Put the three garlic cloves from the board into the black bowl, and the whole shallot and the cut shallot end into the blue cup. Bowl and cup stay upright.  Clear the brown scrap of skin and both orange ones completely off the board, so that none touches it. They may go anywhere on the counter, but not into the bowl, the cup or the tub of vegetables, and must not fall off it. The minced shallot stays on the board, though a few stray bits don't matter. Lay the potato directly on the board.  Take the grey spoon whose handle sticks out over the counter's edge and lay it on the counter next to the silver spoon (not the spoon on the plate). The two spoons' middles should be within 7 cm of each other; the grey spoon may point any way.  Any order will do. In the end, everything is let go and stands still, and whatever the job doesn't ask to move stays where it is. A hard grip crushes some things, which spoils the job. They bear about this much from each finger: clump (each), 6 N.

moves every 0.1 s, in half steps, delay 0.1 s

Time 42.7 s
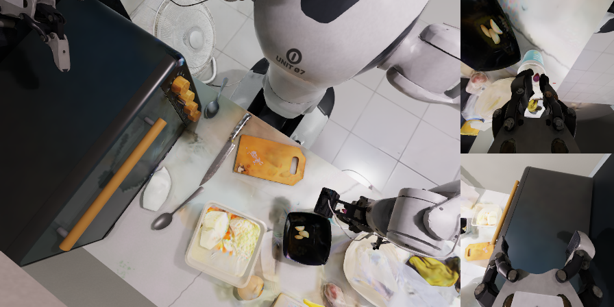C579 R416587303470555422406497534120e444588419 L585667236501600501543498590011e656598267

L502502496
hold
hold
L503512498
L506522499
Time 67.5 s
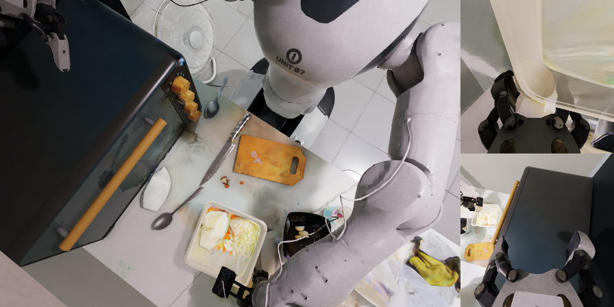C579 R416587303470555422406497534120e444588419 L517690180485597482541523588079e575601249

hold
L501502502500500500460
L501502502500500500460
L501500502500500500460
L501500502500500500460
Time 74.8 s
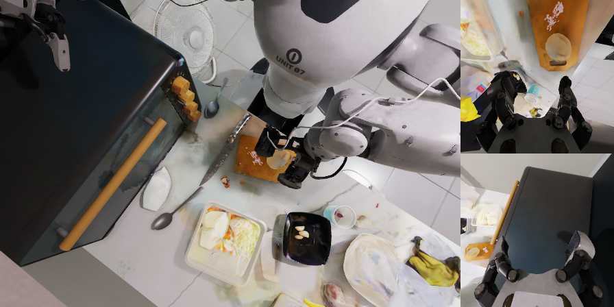C579 R416587303470555422406497534120e444587419 L543656266486597482542523588090e621567257

hold
R502500499501500502500e500498500
R505498492500496507500e506490501
R510494486501492516500e512478504
R514492484502490522500e519468507
R518492484504488528500e525460510
R520496487505486530500e533454515
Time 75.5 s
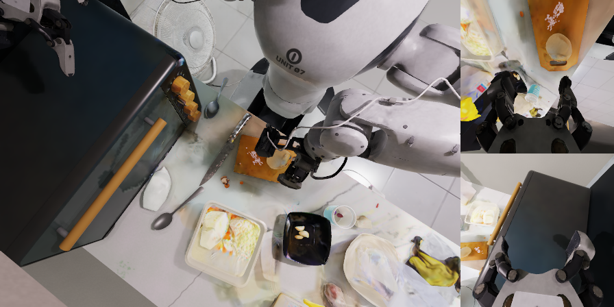C579 R418586300468551420405483527120e447582421 L543656266486597482542523588090e622567257

R520500494506484532500e542452521
R517502504505484530500e552452526
R515506517504484528500e562454535
R512510530503486524500e572458540
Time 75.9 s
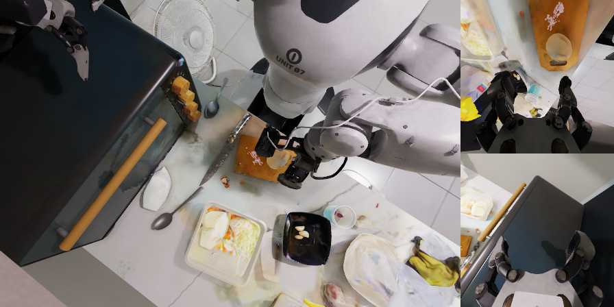C579 R423586299469547417408463513120e457573426 L543656266486597482542523588090e622567257

R507514545502488518500e580464545
R503514557499492513500e586474547
R500512568495494508500e590486550
R504510575491496501500e592496549
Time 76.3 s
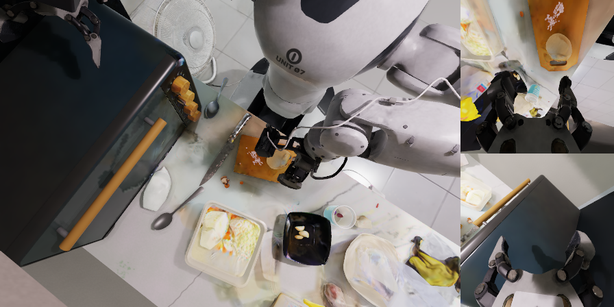C579 R425589309472543414411454506120e473568434 L543656266486597482542523588090e622567257

R505506579488498496500e594508548
R509502579483500492500e590516543
R512498575479502489500e585524539
R515494569476502489500e578528534
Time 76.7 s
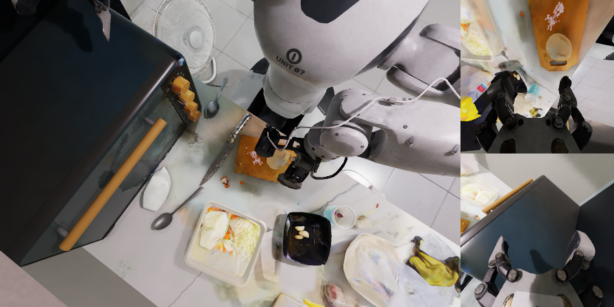C579 R427590323476535409409460509120e490569442 L543656266486597482542523588090e622567257

R515492559476500489500e566530527
R514492548480500491500e553526521
R511494536484502493500e539522513
R507494522491502496500e524514508
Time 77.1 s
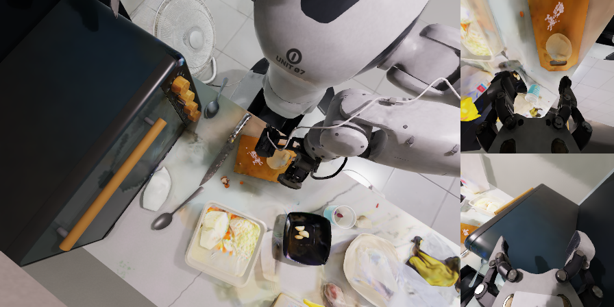C579 R430588333478523405406468514120e500574447 L543656266486597482542523588090e622567257

R504498510e509506504
hold
hold
hold
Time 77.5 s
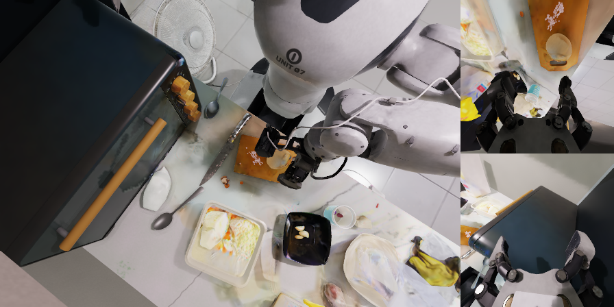C579 R430588334478522405406468515120e503576448 L543656266486597482542523588090e622567257

hold
R506502517497498502460
R512504535496498505460
R521506572493498511460
R531508599489498516460
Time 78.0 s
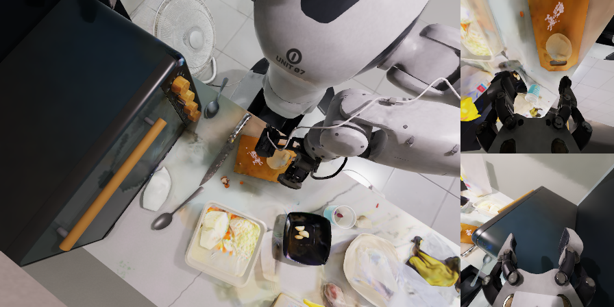C579 R434590341480520404407465512078e509584450 L543656266486597482542523588090e622567257

R536514614483498518462
R540524617482498521476
R544542605483496515491
R547554591485494510500
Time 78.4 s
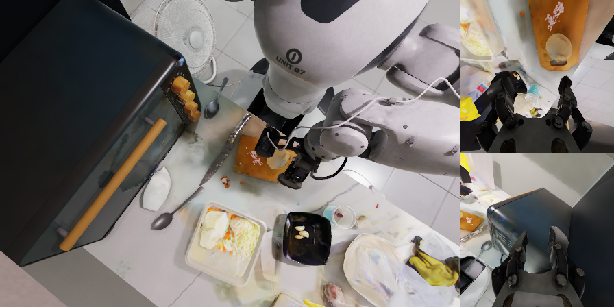C579 R441594362481507402413453514041e525599451 L543656266486597482542523588090e622567257

R553586573503486482500e566344440
R558604563517478459500e515302434
R564624545528474443500e465304440
R562634532532472435500e427338451
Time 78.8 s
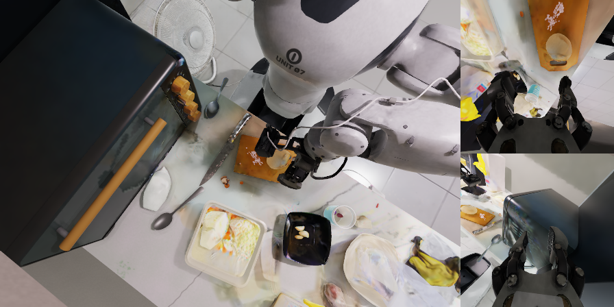C579 R451610371495513401405467500041e529584445 L543656266486597482542523588090e622567257

R551632510531476440500
R548624494525476449500
R550620490523476450500e374458494
R552620489523476450500e353466488
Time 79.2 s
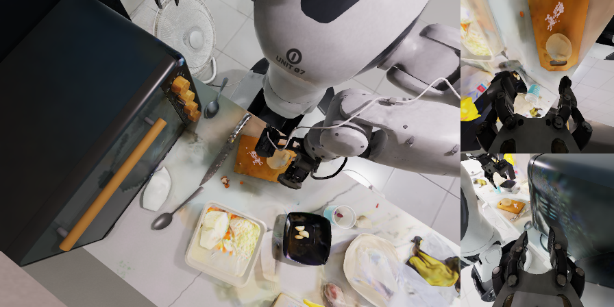C579 R462634371520529406402506481041e510567441 L543656266486597482542523588090e622567257

R556620491525476449500
R559616489523476450500
R561608488522480456500e342522467
R564602486519484460500e348532456
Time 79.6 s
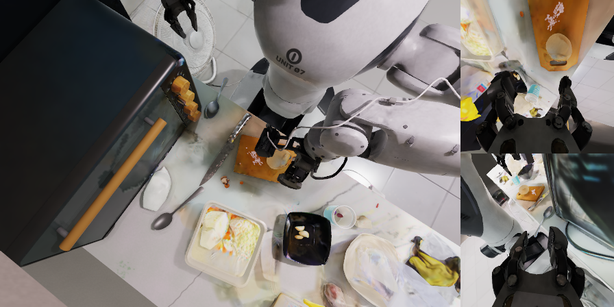C579 R473657369543532416413540470041e484567439 L543656266486597482542523588090e622567257

R556586488510508489500
R545568489498530523500
R546554490494540532500
R546550487492542533500
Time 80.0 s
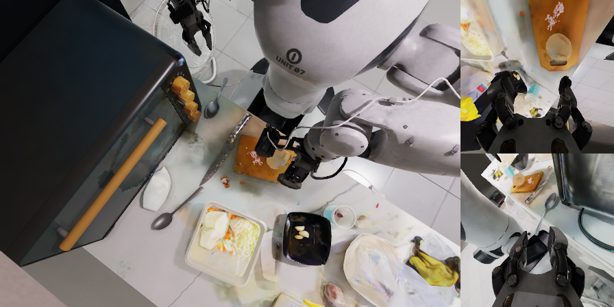C579 R481673366527537411407532485041e472572437 L543656266486597482542523588090e622567257

R547550485491542531500
R549548484491542531500
R549546484492540529500
R550542483493536526500e483642537
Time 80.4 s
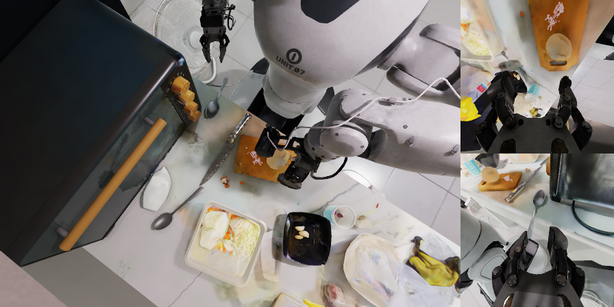C579 R489683364489534407401506514041e473586445 L543656266486597482542523588090e622567257

R544536484492528521500e512628535
R538528486493522519500
R523522488494518513500
R514516492496514509500
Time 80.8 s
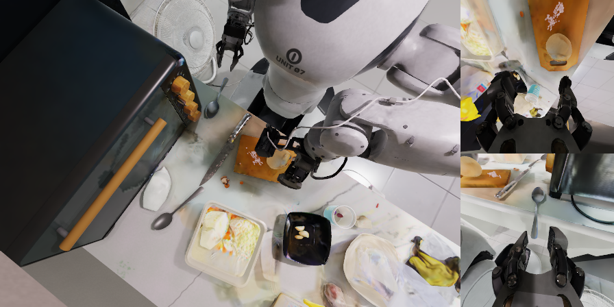C579 R496689362469527409405493530041e477605451 L543656266486597482542523588090e622567257

R505508497499506506500
Re520500506
Re514496503
R499502503
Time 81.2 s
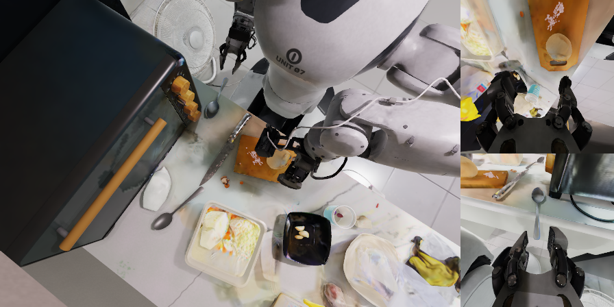C579 R496689361466526410406491533041e484609453 L543656266486597482542523588090e622567257

hold
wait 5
R499516494497500502500
R498530489492498503500
R496530486492498503500
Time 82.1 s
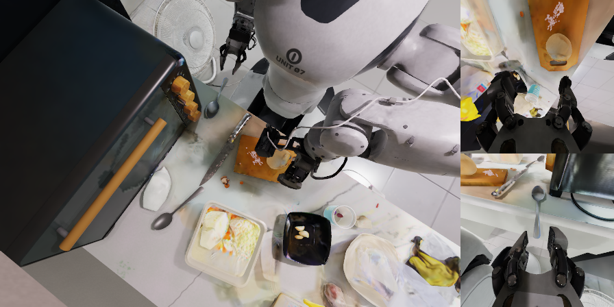C579 R497693360466524409406491532041e486611454 L543656266486597482542523588090e622567257

R497522488493500504500
R497516488
R496512486
R496508486497500499500
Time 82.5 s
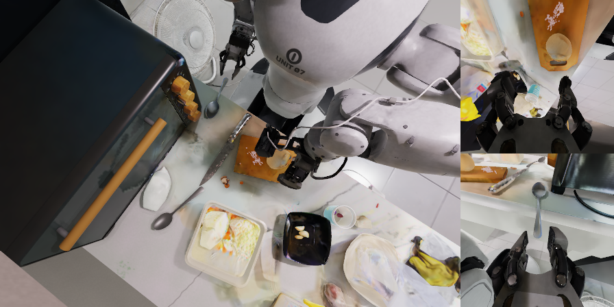C579 R496697358466521408406490532041e489617454 L543656266486597482542523588090e622567257

R496508486
R494510487497500499500
R494508487
R497504492
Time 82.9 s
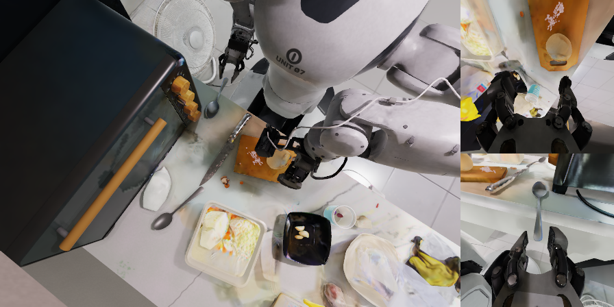C579 R495698356467520408406491532041e489620454 L543656266486597482542523588090e622567257

Re511504503
hold
hold
hold
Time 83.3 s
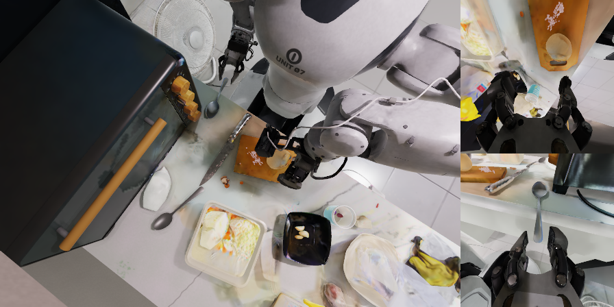C579 R495698355466520408406491532041e490620454 L543656266486597482542523588090e622567257

R500500500498500501460
R500500500498500501460
R499500498498500501472
R499500498500500500482
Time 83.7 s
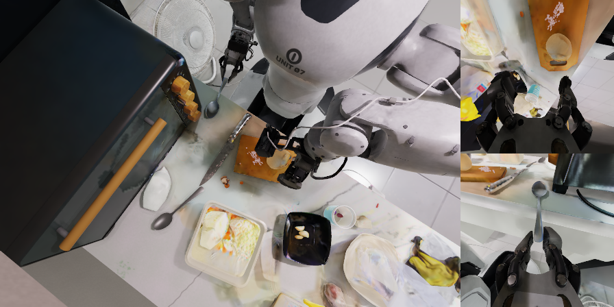C579 R495699356466519408406491532019e491620454 L543656266486597482542523588090e622567257

R500500500500500500482
R500500500500500500482
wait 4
R501488502
R501476502
R502450503
R503432505
